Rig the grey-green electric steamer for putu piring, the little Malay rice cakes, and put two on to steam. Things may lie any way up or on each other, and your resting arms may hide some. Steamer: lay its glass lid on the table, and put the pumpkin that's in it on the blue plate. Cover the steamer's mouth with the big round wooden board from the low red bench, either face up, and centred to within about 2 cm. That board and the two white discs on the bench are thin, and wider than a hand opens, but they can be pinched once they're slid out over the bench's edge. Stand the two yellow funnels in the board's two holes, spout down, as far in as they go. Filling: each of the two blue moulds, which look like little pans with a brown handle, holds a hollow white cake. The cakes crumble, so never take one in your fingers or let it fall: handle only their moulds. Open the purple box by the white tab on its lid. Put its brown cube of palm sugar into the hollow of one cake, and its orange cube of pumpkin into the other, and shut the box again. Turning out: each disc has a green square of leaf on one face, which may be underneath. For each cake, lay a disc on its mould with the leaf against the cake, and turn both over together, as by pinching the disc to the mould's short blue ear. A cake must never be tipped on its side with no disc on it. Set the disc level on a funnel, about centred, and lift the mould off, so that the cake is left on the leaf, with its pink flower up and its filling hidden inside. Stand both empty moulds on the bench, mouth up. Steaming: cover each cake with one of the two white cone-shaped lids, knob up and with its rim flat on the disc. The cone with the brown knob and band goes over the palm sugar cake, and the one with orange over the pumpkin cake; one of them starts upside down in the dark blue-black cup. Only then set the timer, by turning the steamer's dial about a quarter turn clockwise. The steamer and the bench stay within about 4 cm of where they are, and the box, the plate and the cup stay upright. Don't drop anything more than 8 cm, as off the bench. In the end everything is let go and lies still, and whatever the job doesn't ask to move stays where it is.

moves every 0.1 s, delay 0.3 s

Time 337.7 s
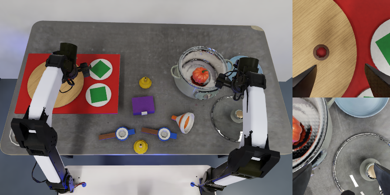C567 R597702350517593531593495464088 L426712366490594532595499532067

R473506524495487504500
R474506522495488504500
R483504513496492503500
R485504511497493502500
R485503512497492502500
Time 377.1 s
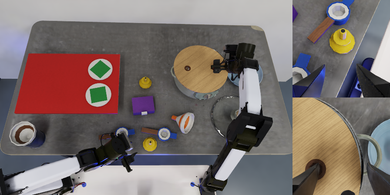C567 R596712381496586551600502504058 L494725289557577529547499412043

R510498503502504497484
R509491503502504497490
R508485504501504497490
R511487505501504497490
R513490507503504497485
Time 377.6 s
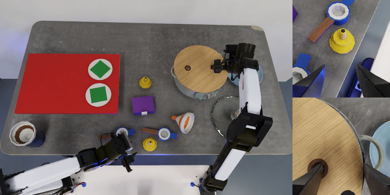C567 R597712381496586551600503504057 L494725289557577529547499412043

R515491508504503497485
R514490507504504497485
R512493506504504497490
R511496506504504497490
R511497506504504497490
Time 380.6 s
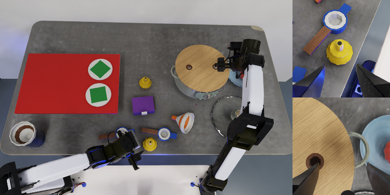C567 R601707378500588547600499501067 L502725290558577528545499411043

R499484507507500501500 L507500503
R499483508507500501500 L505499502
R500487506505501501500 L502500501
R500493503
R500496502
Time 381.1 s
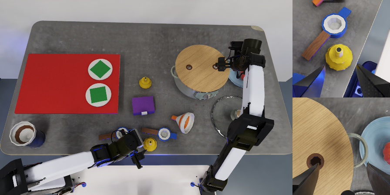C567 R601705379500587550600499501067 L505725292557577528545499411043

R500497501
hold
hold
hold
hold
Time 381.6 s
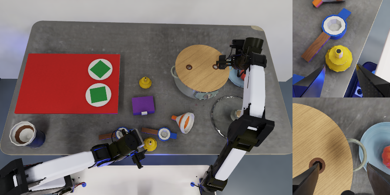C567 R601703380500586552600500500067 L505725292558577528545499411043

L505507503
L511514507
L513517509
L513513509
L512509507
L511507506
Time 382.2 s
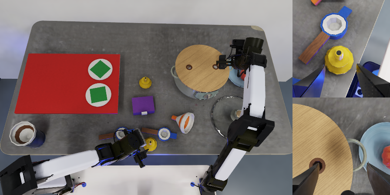C567 R601703380500586552600500500067 L507730294557578528545499411043

L507504504
L506503503
L506504502
L506505502
L506504502
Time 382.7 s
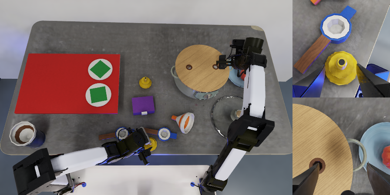C567 R601703380500586552600500500067 L511734296557577529546499411043

L506504503
L505503502
L503501501500501500464
L502499501500501499464
L501500500500501499478
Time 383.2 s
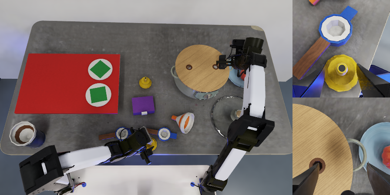C567 R601703380500586552600500500067 L513737297557577529546499411043

L501500500500501500492
L501500500500501500492
L500501500500501500492
hold
hold
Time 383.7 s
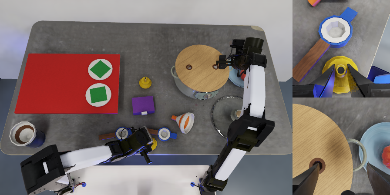C567 R601703380500586552600500500067 L514737297558576529545499411016

hold
hold
R492498497502502503522 L499485499499499499490
R483496494505504506522 L498470498
R485497497504503505512 L499474499499498498490
R482496497505504506500 L496475495497495494490
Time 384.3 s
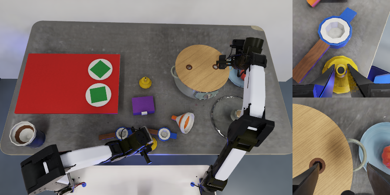C567 R600703379500585552600501499076 L513736297558577528545499410016

R477497493506505509500 L491472491495492491490
R478495494506504509500 L493471493496492490490
R477492495507505510500 L493471492495491489490
R473494492507507512500 L490470490493489487490
R478496495506504509500 L493476494495491490490
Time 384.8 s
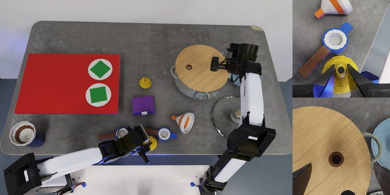C567 R591700376494580559599513493088 L512721295564571530551491414016

R478493496506504510500 L493475495495491490490
R474494492506506513500 L489470493494489488490
R479495494504504510500 L492475496496492490490
R478493495505503511500 L492478500496491489490
R474495492505504514500 L489475501494490487490
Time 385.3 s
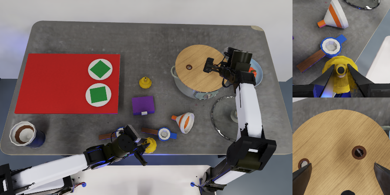C567 R579698371486573567594530486088 L508709291572561534559474423016

R466492489506504517500 L488468507494488483490
R466490490506505518500 L487470513493488482490
R467490490505504518500 L487475520493490481490
R467491489504504519500 L488476524494491480490
R466491489503503519500 L490480528495493481490
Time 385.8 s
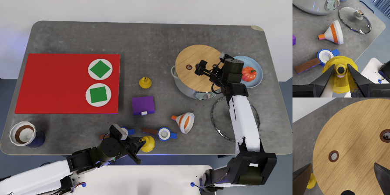C567 R566695366475564573584551484088 L503698293577548541562455436016

R466490489503502520500 L491483531495495482490
R467490489502502520500 L491486532496496483490
R467490489501501520500 L492488532497497484490
R467490488500500520500 L492488532497497484490
R467490488500500520500 L492487532497497483490
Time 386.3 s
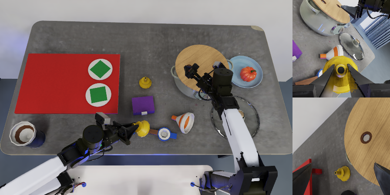C567 R550691360460551576564575483088 L496692308582530548555434449016

R467490488499499520500 L492486532498496483490
R467490488499499520500 L492486532498496484490
R466490488498498520500 L491486533498496484490
R467489487497498521500 L491486533498497484490
R467489487496497521500 L493485533498497483490
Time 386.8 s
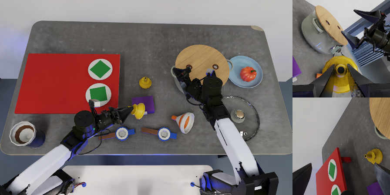C567 R534687353445537575537591482088 L491690324583514554541419458016

R467489487496496520500 L494485533498497483490
R470490488496496518500 L499486534498497483490
R473492490496496516500 L503486533499497483490
R484495494497498510500 L503489520500498488490
R494498497499499505500 L504490516500498490490
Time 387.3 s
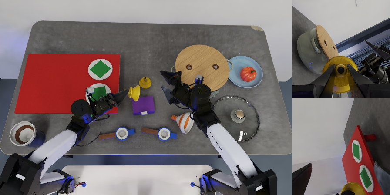C567 R518683347432523569508597476088 L488687342581498559523409465016

L508491517500499491490
L509494518500499491490
L507494512500499493490
L506494509500499494490
L507495507501499495490
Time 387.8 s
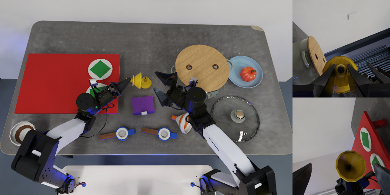C567 R514681345428518567500596474088 L491686351578486561509406467016

L506497507500499496490
L506497506500500496490
L505496506500500496490
L506497505500500497490
L505497505500499497490
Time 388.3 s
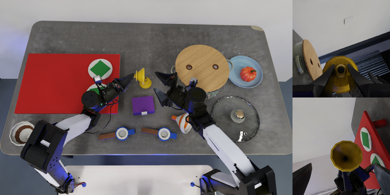C567 R514681345428518567499596474088 L494685355577481561503406467016

L503498503
L501498501
L501498500
L501498500
L501498500
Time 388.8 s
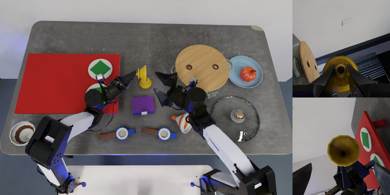C567 R514681345428518567500597474088 L495685357576479562500405468016

L501498500
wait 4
R493502507
R486504514
R484504517
R486502516
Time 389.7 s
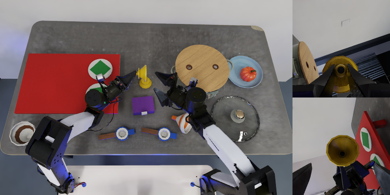C567 R513682346428518567500597474088 L496684357576478562499405467016

R489500514
R491500511
R494500507
R495500506
R495499507
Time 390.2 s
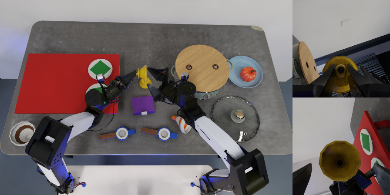C567 R507684352428519567501597474088 L496684357576478562499405467016

R495499507
R495500507
R495500507
R496500506
R498500504499501501462
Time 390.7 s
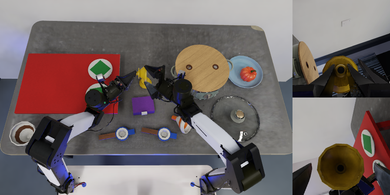C567 R504685355428519567501597474088 L496684357576478562499405467016

R500499502499501501462
R500499501500501501476
R500501500499500500487
R500501501499500500487
R500501500499500500487
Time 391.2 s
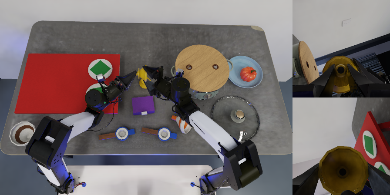C567 R503685356428518567500597475064 L496684357576479562500405468016

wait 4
L500500500501500500528
L500500500501500500528
L500501500500500500519
L500504501
L500504501
L500504501
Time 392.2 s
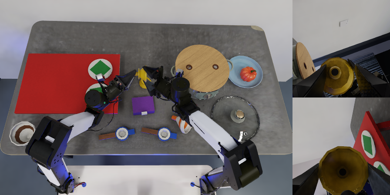C567 R503685356428519567501596473064 L496683357575476561499406466041

L500503501
L493504495
L485505489
R508498496501501499490 L479506483501500503500
R515498491501501497490 L477505480503501505500
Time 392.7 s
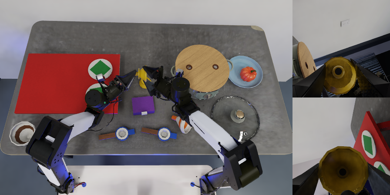C567 R503685356428519567500596473064 L495685357575479562500405468041

R526500494502503491490 L483510486505500512500
R532504498502504484490 L491513493507499517500
R534509502502505480490 L496516498507499521500
R534510504502505478490 L498517500507499522500
R535509505502505478490 L501516504507500522500
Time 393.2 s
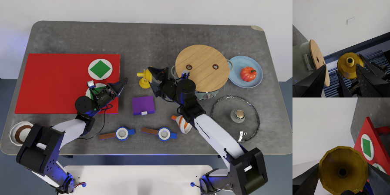C567 R512684354432523570508597476064 L486690350577487563512407465041

R535508505502504477490 L503515506507501522500
R536508505501503477490 L504514508507502521500
R536508505500502477490 L505514509506503521500
R536508504499501477490 L506513510507504521500
R536508504498501476490 L507516509506505521500
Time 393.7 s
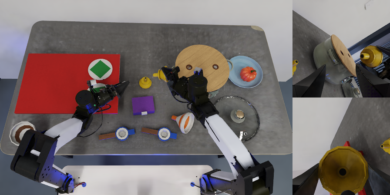C567 R527687357448540575538590479064 L487698353578508562542420457041

R537508504497500476490 L507517509506507521500
R537509503496499477490 L507516509506507521500
R537509503494498477490 L506515508506509520500
R537508503494497477490 L506515508506509520500
R537508502493496478490 L506516509505511519500
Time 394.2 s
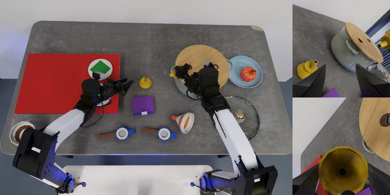C567 R544689360466557575566571477064 L489704358577528557561441446041

R538508502492496479490 L507516509505511519500
R537508502491495479490 L506516508505513518500
R538509501490494479490 L506516507505513518500
R538508501489493480490 L506515507505514517500
R538508500488492481490 L507515507504515516500
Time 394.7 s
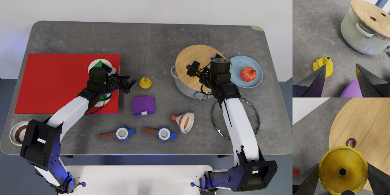C567 R561691363483572567587543475064 L492710364574547548565465432041

R537508500488491482490 L506516507504516515500
R535508499487491484490 L506516506503516514500
R523506498491494489490 L505510502502512509500
R519505497491495491490 L505509501502512508500
R518504499492494492490 L505509503502512508500
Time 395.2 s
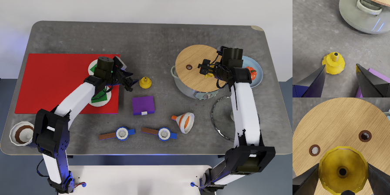C567 R579694366498584554598513482064 L495717369570562535554486417041

R519505498492495493490 L505510503501512507500
R511504496494497496490 L505510502500512507500
R503502497497499498490 L505509502501512506500
R501501497 L505509501501512506500
R501501498 L505507500500509504500
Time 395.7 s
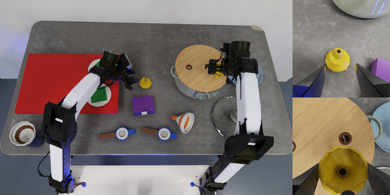C567 R587695366504589545599501489064 L496721372567570525540495409041

R500501498 L504507499499508503500
R500501498 L504506500499509503500
R500501498 L504507501499510503500
L504507499499508503500
L502505497499505502500
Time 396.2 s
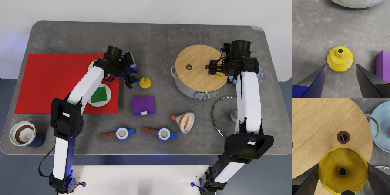C567 R587695366505589545599500489064 L498724374564575517527499404041

L502503497
L502501498
L502502498
L502502498
L502502498
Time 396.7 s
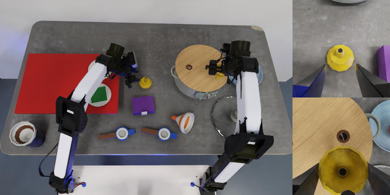C567 R587695366505590544599500489064 L498725374563577513520500402041

L502501498
L501500499
hold
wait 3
R502502509
R503504518
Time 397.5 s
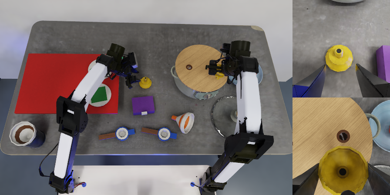C567 R587695366505590544599500489064 L499726374563577512520500402041

R504506527
R505507531
R505507531
R504508528
R503505516
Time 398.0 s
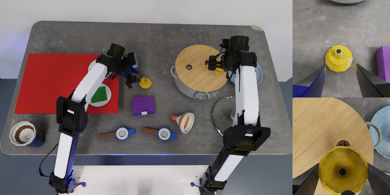C567 R588697375505589544599500489064 L499725374563577512520500402041

R502506508
R502507506
R502508508501500500490
R502508510
R501505506506500500490
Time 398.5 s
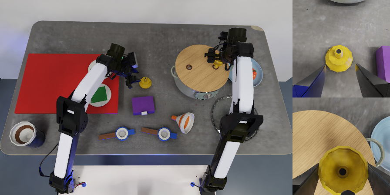C567 R589700383505590544599499489064 L499725374563577512520500402041

R501504502511500499490
R500502499517500499490
R500500499519499498490
R500499502514499499490
R500499504510500499490
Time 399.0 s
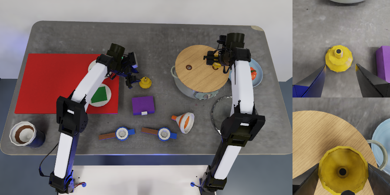C567 R589704382507585553599499489064 L499725374563577512520500402041

R500501504509500500490
R500503503509500499490
R500502503509500499490
R500500503508500499490
R500499503505500500490
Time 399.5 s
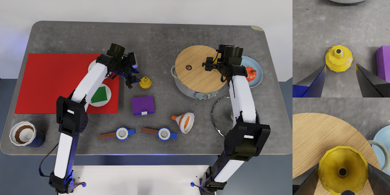C567 R589707381508576565599499489064 L499725374563577512520500402041

R500499504
R500499503
R500499503
R500499503
R500499503
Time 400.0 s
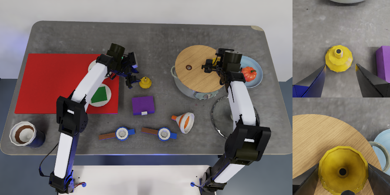C567 R589707381508572569599499489064 L499725374563577512520500402041

R500499503
R500499503
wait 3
R500499500500500500517 L506507502
R500499500500500500517 L513513504
R500493497500500500512 L518518505
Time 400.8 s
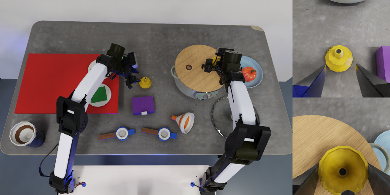C567 R589707382508571570599499489064 L499725374563577512520500402041

R499489494 L517517505
R499488492 L513514506
R499492493 L508509505
R500494493 L506506504
R500493493 L506505503
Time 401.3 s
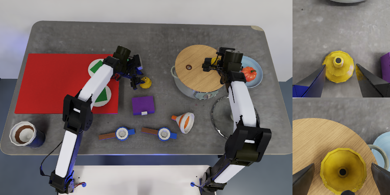C567 R589703381508570571599499489080 L505733375563577511519498402041

R500492494 L505505503
R500493494 L504505502
R500495494 L504505502
R499495494 L504505503
R499494494 L504505503
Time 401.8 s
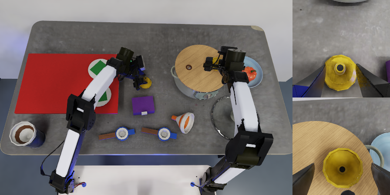C567 R589700379508570571599499489080 L507735376563577511519499402041

R500497496 L502503502501499500465
R500499497 L501501502501499500465
R500501497 L501500501501500500479
R500501498 L500498501501500500492
R500501498 L500498501501500500492
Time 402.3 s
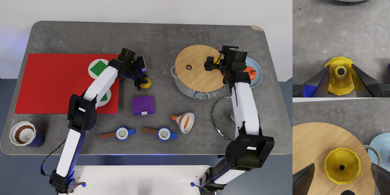C567 R589697378508570571599499489080 L509737376563577511519498402016

R500501498 L500499501501500500492
R500501498
hold
hold
hold
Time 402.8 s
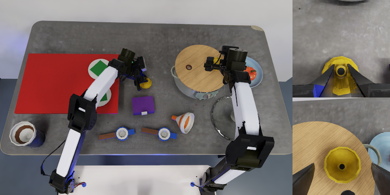C567 R589698377508571570599499489080 L509737376563576512519499402016

hold
R492497497502500505508 L500484500500498499490
R484494493504501510508 L500469500499497498490
R485494496504501509505 L501471500499497497490
R479493495505502512500 L502471501497493492490
R472492490506503517500 L503471501494489488490
R465489488507503521500 L504466503494486484490
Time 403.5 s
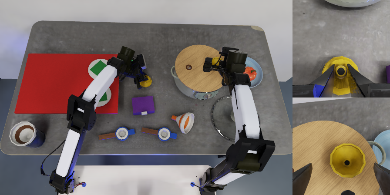C567 R585696375503569572599507488088 L509729377564575514522500402016

R465487489507503522500 L505463505494485482490
R465489489506503523500 L505464506494485482490
R465490489506503523500 L504466505494485483490
R465490488506503523500 L504466505494485483490
R465490488505502523500 L504464506495485482490
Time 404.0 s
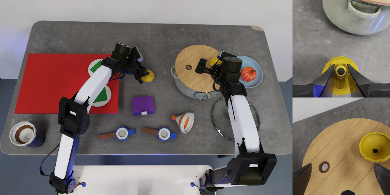C567 R570692369487562578592537486088 L510717378575562523541484410016

R465491488504501523500 L504465505495486482490
R465492488503501523500 L503466504495486482490
R465492488502500523500 L502468502494487482490
R465491488501499523500 L500469500494487482490
R465492487499498523500 L498471498494488481490
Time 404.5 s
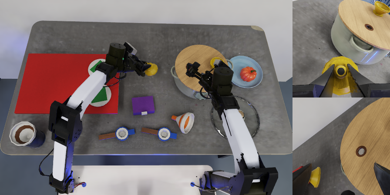C567 R554689362469549581572568486088 L510703379581545536554463424016

R466492487498498523500 L497472497494488481490
R466492487498497523500 L496474495494490480490
R466492487497497523500 L494476493494491479490
R466492486496496523500 L492478491494492479490
R467492486495495522500 L491479489494492479490
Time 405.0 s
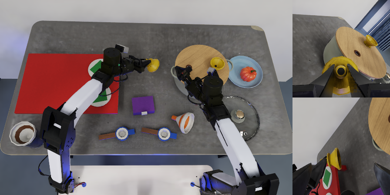C567 R537686355452537579544588486088 L509693377584527548554440441016

R467492486494494522500 L490481487494493478490
R467492486494494521500 L489482485494494478490
R469493487494494519500 L488485483495496478490
R473493489494495517500 L487486483496496478490
R484495493496497511500 L491488489498498485490
